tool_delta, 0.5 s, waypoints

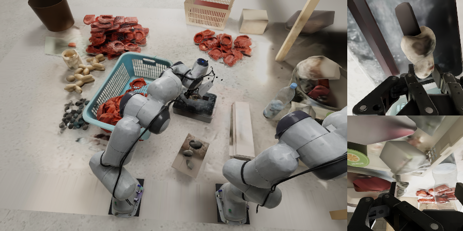R 832 887 528, 1 72 69, -100 1 0, 88. L 101 1019 810, -14 98 12, -64 0 -77, 33. Camera 1167, -1 85 53, 100 1 0

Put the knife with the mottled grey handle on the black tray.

R500499500499500500500 L519500552501496499467
